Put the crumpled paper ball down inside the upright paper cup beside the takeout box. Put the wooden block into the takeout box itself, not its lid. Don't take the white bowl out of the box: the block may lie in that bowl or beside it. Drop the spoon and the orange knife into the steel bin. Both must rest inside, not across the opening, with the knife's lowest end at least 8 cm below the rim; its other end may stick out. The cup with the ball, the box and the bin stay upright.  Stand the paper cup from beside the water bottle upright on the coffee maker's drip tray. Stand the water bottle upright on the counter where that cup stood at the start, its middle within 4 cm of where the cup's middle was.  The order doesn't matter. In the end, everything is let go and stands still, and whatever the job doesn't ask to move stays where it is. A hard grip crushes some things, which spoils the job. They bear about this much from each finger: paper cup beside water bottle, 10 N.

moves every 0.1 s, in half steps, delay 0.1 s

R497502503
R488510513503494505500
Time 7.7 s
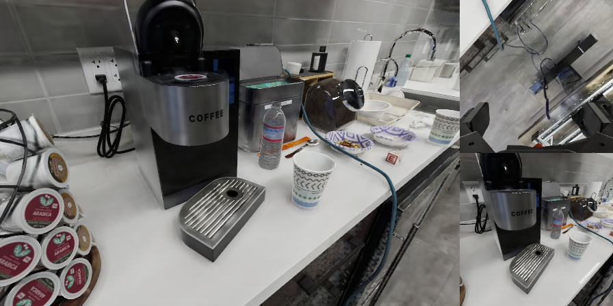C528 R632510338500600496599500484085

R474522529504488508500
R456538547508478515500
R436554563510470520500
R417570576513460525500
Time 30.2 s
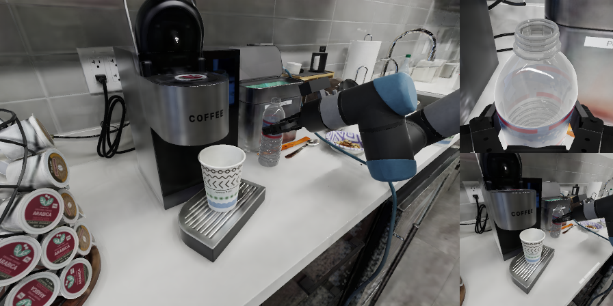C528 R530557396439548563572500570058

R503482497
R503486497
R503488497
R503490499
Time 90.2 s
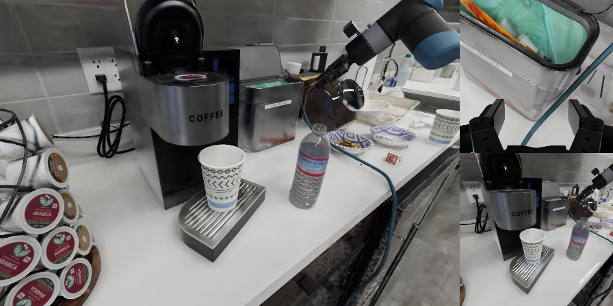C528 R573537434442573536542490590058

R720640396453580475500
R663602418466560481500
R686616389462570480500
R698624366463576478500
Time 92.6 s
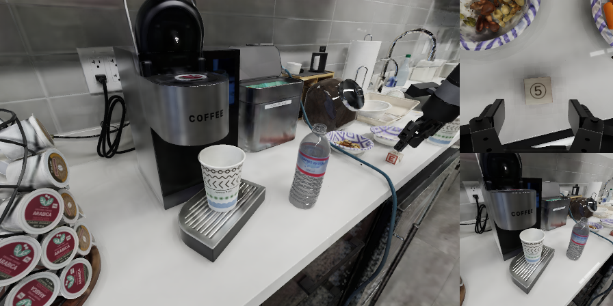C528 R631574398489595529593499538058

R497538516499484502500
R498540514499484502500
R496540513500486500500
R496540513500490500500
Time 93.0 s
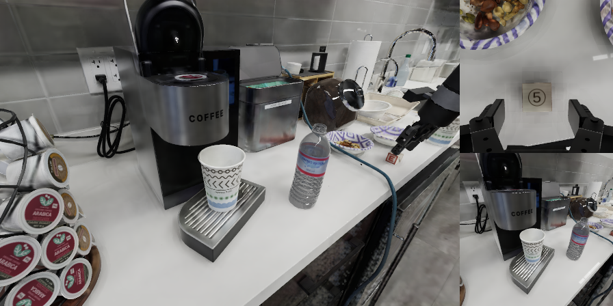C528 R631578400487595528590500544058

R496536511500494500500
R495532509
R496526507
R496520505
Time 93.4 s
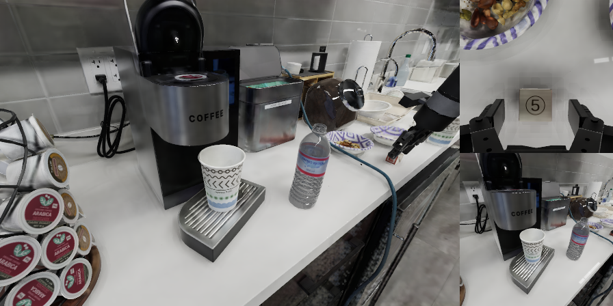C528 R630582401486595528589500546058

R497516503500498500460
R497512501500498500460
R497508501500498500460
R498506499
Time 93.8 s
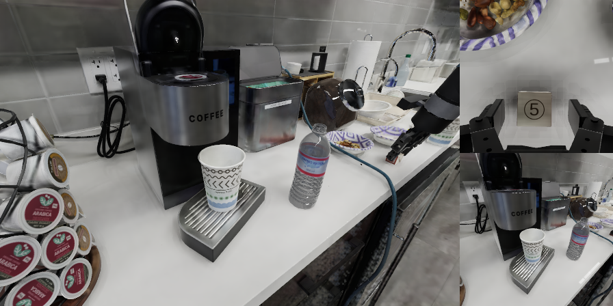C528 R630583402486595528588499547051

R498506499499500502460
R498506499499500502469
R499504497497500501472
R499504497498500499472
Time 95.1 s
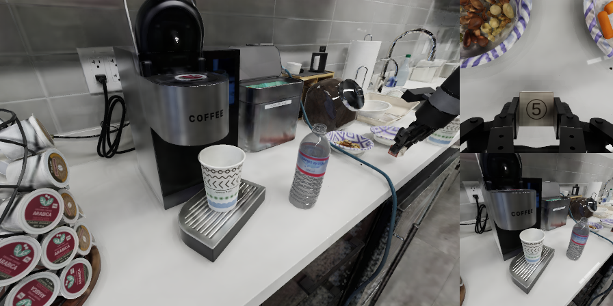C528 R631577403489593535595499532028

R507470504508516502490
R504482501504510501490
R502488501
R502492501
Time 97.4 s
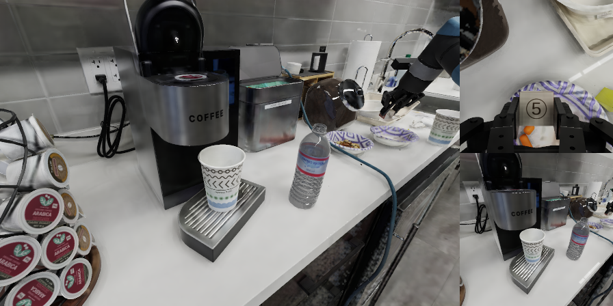C528 R646562449498589546600499507028

R617480714508528502490
R611486686506526502490
R596494652506522502490
R574500610504516501490
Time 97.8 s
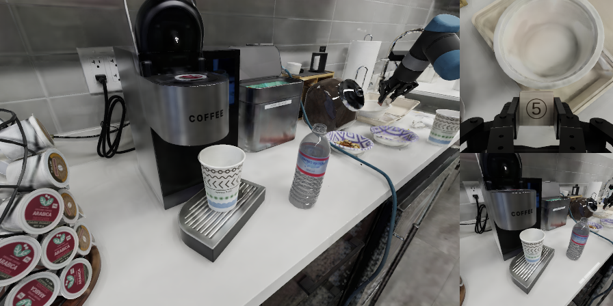C528 R658558475503587549600500496028

R551504571502510501490
R531506541
R519508521
R512508510
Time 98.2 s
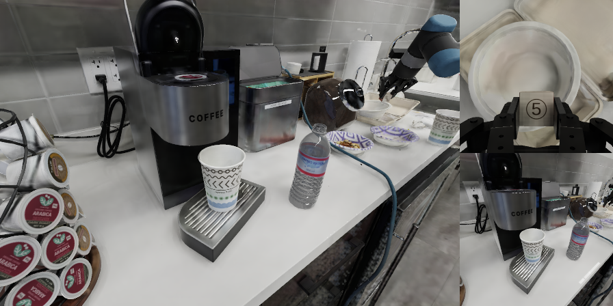C528 R665557485505587550600500491028

R506508506
R505510504
R505508504
R504506501
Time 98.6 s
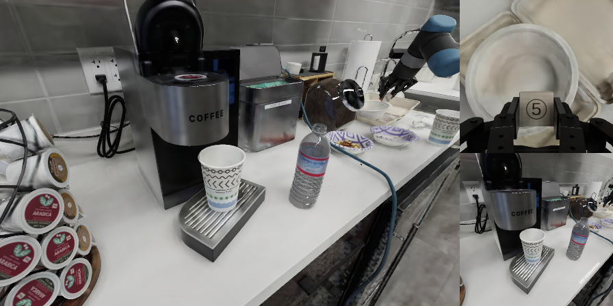C528 R666558486505587550600500490028

R502504501
hold
hold
hold
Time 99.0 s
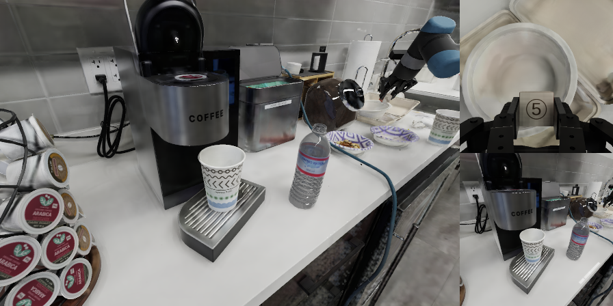C528 R666559486505587549599500490028

hold
R496504507
R493512517496500501490
R490518524494500500490
R488524530491500501490
R486528531489500501490
R486532531489500501490
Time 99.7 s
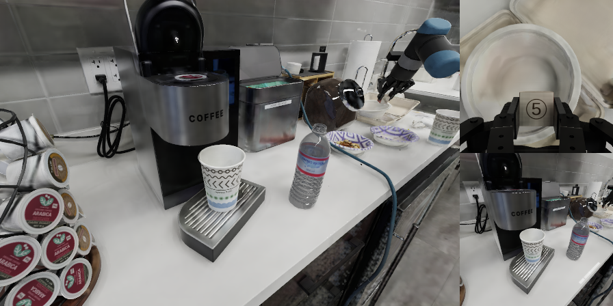C528 R666560489505588547599500490028

R488534532489500501490
R488536530489500501490
R491538529489500501490
R491540527489498501490
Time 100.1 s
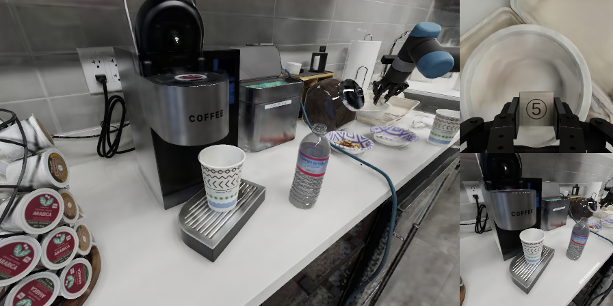C528 R665564493505590543599500490028

R491540527489498501490
R492542525489498501490
R493542523489500501490
R493542521491500501490
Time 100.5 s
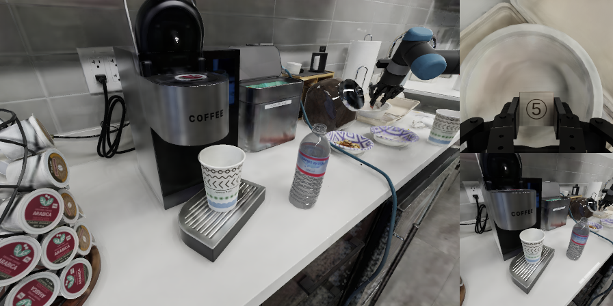C528 R664569496504592539599500490028

R493544521491500501490
R496544520489500501490
R495538515491500501490
R497532510494498500490
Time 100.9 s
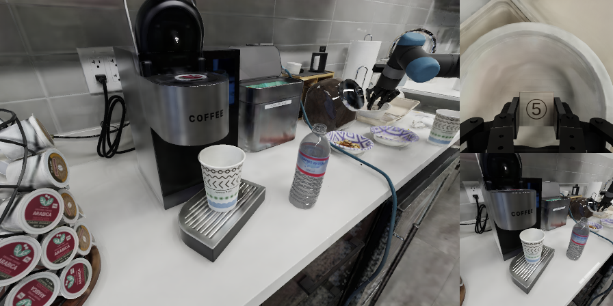C528 R664574498504593536599500490028

R496524505
R495518503
R496512501500500500520
R496508501500500500520
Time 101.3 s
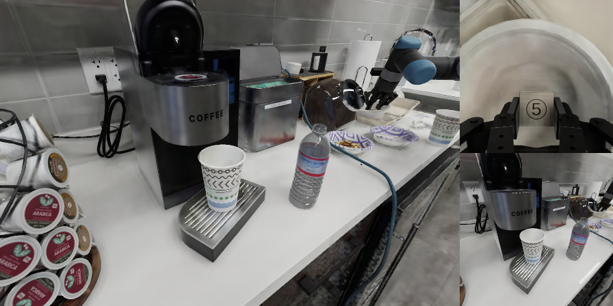C528 R664577499504594534599500490028

R496506501500500500520
R496506501500500500520
R496504499500500500515
R496504499
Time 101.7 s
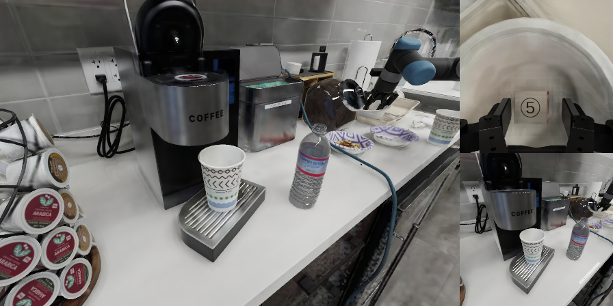C528 R664578499504594534599500490047

R497490495500500500514
R497478491500500500514
R498466487500500500514
R499454485500500500514
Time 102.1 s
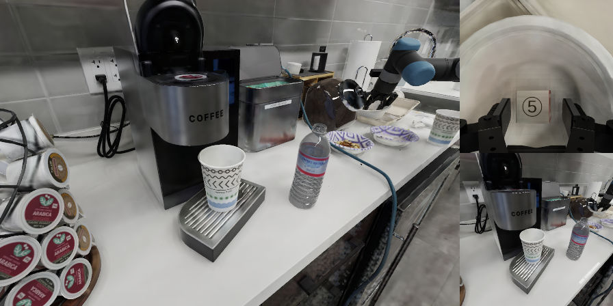C528 R663578499504594534599500490053

R499448483
R500456487
R501454490497502501500
R502452492497506501500
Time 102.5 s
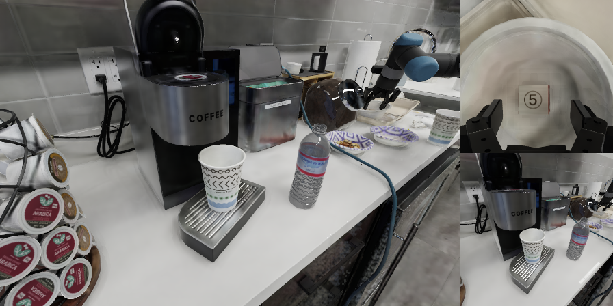C528 R663574497504594533599500490062

R504446493495510503500
R506440494493512502500
R511438493493514502500
R513438492493514502500
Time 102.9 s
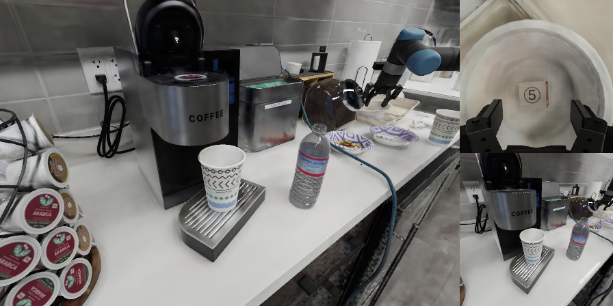C528 R663570496504595531599500487062

R518440491493514502500
R520440490493514502500
R525442487493514502500
R528442486491514501500
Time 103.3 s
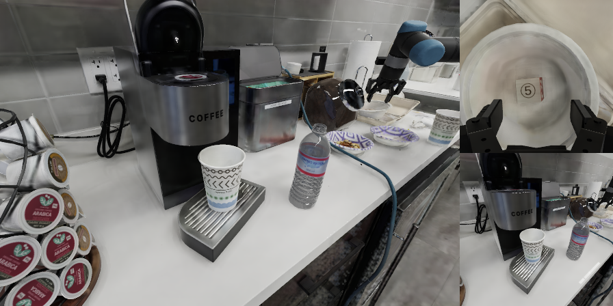C528 R665565495505596527598500481062

R530444484491514501500
R533446483491514501500
R535450482493516502500
R535454482493516502500
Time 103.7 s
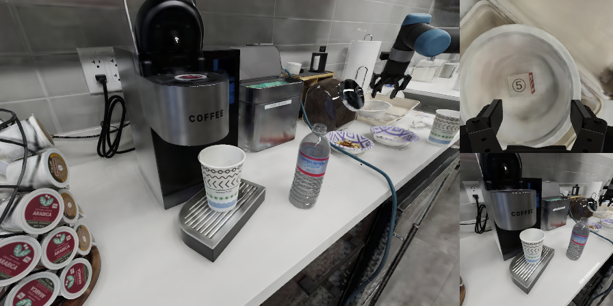C528 R668560494506597523597500475062

R530462486496512501500
R522468490497508501500
R514474494
R509476497
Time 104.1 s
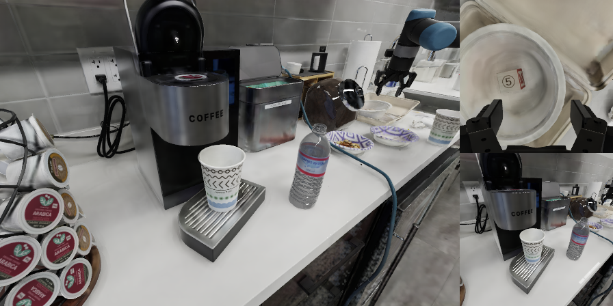C528 R671558492506598519596500470062

R507478498
R507480498
R504482499
R504486499
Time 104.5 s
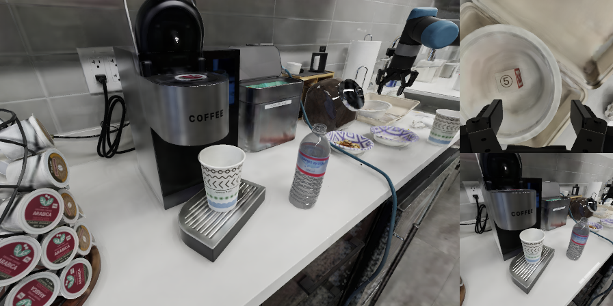C528 R671556492506598519595500470062

R502492501
hold
hold
hold
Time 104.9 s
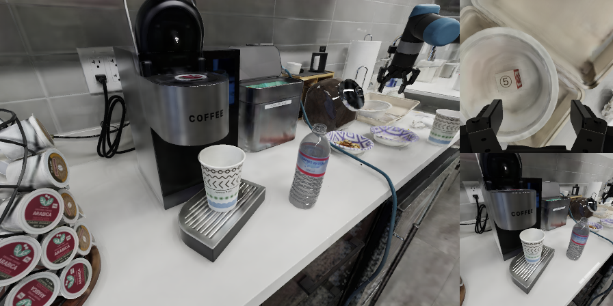C528 R672555492506598520595500470062

R498504499
R498504499
R498504499
R498504499
R498504499
R498504499
R498504499
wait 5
R543526482493506502500
R634584436477520507500
R716636382462534513500
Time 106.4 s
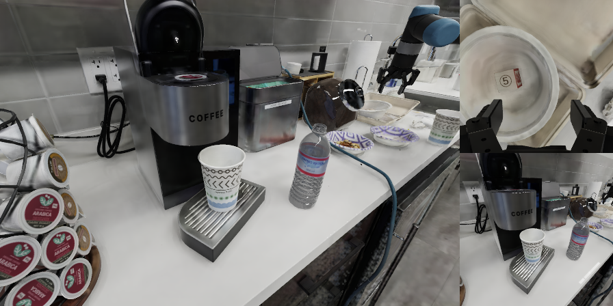C528 R673556491506598519595500469062

R697622389467530512500
R686614383468530515500
R626574414478522510500
R579544443485514508500
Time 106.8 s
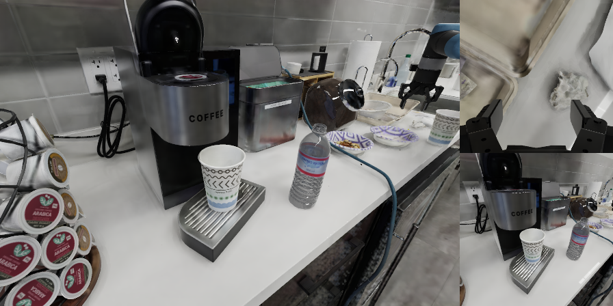C528 R696571479503600505591500458062

R544522468492508504500
R522508484497504503500
R511500491
R506498495
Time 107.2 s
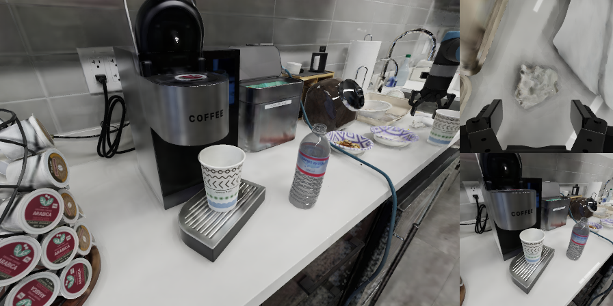C528 R703576473500600500589500454062

R505496497
R503496499
hold
hold
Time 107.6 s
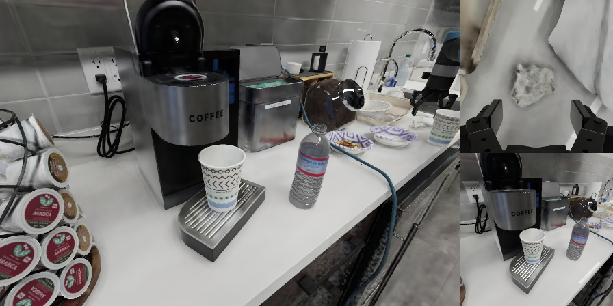C528 R703575473500600500589500454062

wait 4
R500510506500502500500
R503518509500506500500
R503528511498508499500
R503536511498510499500
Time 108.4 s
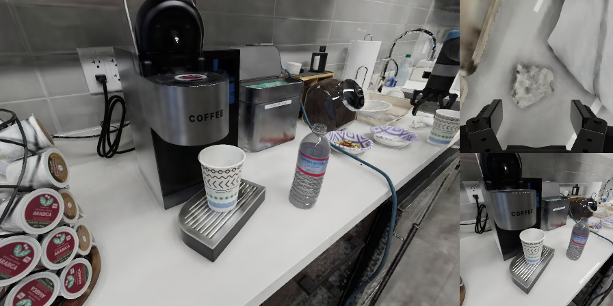C528 R704575473500600500588500453062

R503542509498510499500
R504546508498510499500
R503548505500506500500
R501548503
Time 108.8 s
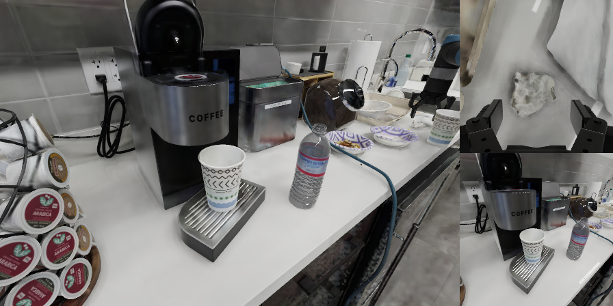C528 R704579474500600500586500449062

R500542500
R500538500
R500534500
R500530500
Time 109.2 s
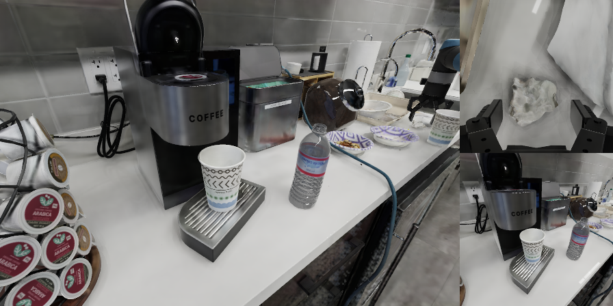C528 R704582475500600501586500449062

R501528498
R499524497
R499522497
R499518497497502501460
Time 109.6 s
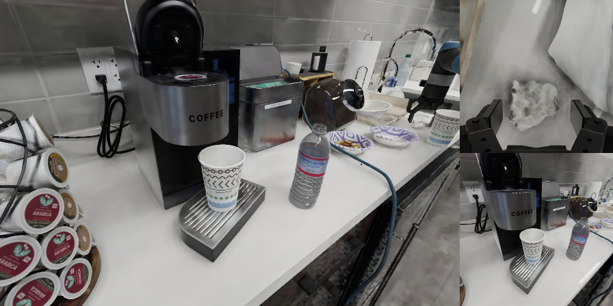C528 R704584475500600501586500449062

R499518497497502501460
R499514497497502501460
R501510498
R501506498498500499460
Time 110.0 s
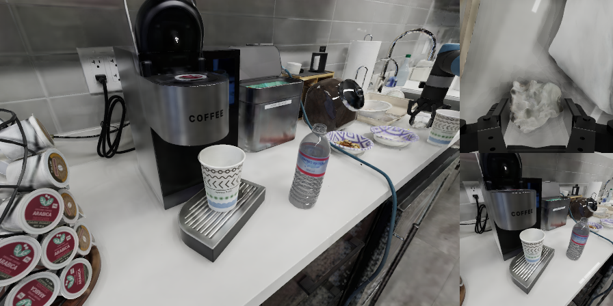C528 R704586475500600500585500448045

R501504498498500499460
R501502498498500499460
R501502498498500499460
R501490498
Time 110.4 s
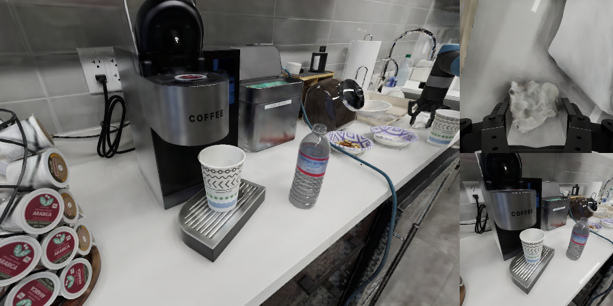C528 R704586475500600500585500448042

R501478498
R500468500
R500456500
R501448503
R501452503
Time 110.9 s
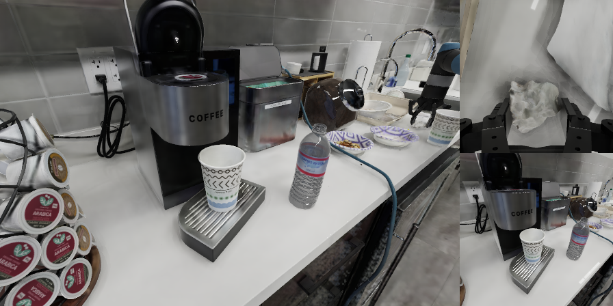C528 R704584474499600499585500448042

R501458503
R501466503
R501472503
R501476503
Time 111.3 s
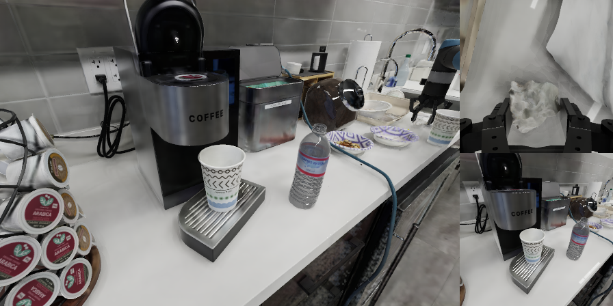C528 R704582474499600498585500448042

R501476503
R501478503
R499484502
R499490502
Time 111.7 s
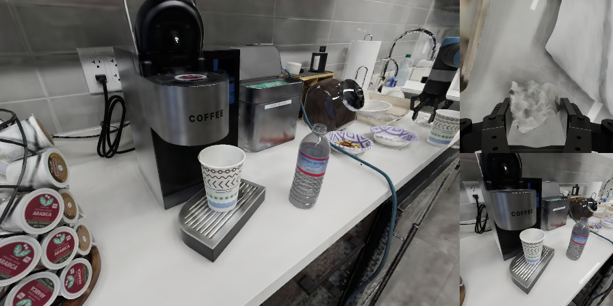C528 R704580475500600499585500448042

hold
hold
R500504500
R500506500
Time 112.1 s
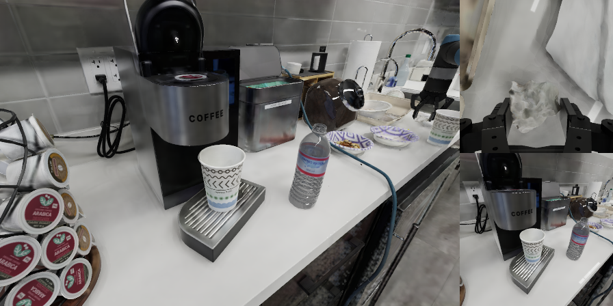C528 R704578475500600500585500448042

R500506500
R500506500
R500506500
R500504500
R500504500
R500504500
R496486486
R486436451
R471372400
R455314345
R460336361
R452326334
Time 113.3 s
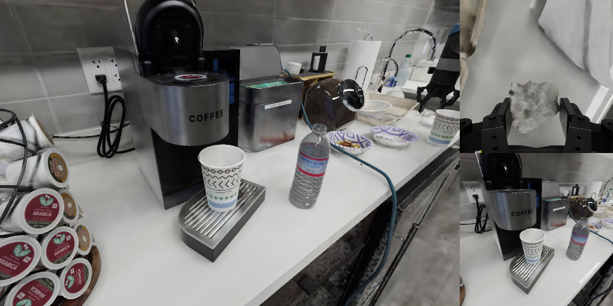C528 R701567466500600499585499448042

R450340327
R456366343
R467402380
R479438422
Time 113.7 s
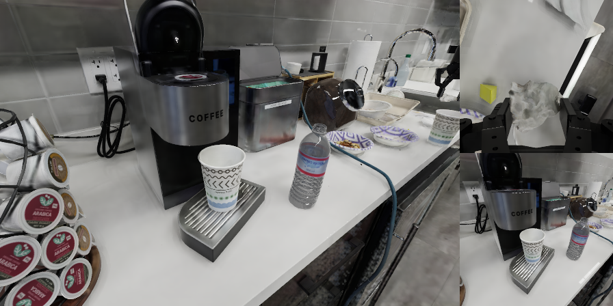C528 R696548447500600499585500448042

R489466457
R495482477
R498490487
R500494494
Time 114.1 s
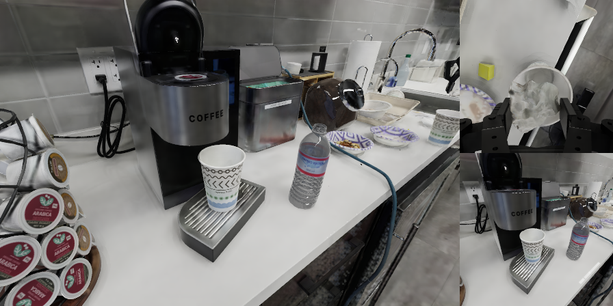C528 R694542440500600499585500448042

R501496496
hold
hold
R501502503
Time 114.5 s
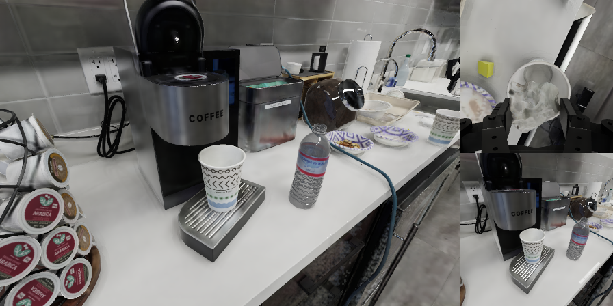C528 R694542439500600499585500448042

R501502504
R501502504
R501502504
R501504503
R499504502
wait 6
R499510496
R497522491
R496530486
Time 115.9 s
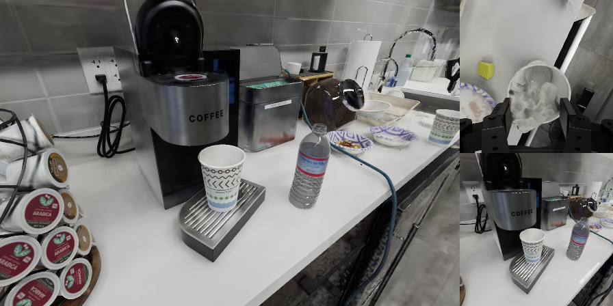C528 R694542439500600499585500448042

R497538484
R495540484
R497540484
R497540484
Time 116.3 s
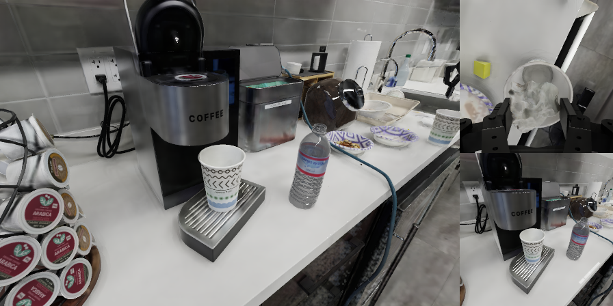C528 R693547438500600499585500448042

R496542486
R498540487
R497542489
R499542491
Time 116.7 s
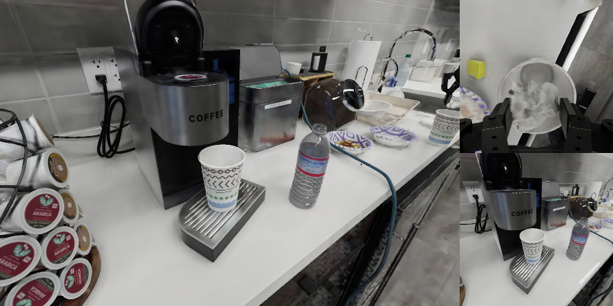C528 R693553437500600499585500448042

R498542493
R500536494
R499532496
R499526496
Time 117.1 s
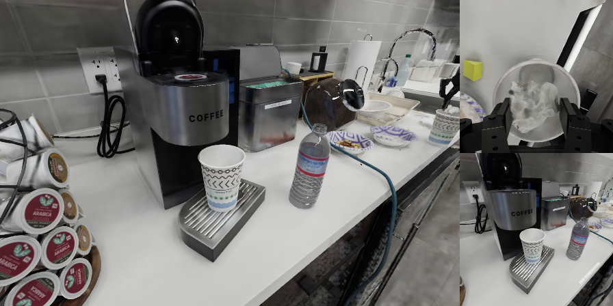C528 R693557436500600500585500448042

R499520496
R499516496
R501512496
R501508496500500500514
